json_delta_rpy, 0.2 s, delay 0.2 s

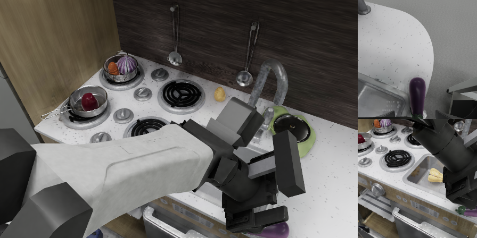R 256 -136 143, 26 -65 -71, -93 -37 -1, 65. Camera -24 -131 672, 59 31 -75, 47 -88 0

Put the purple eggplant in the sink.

{"arm": {"position": {"x": 3.5, "y": -10.9, "z": -13.3}, "rotation": {"roll": 0.0, "pitch": 0.5, "yaw": -0.2}, "grip": 0.92}}
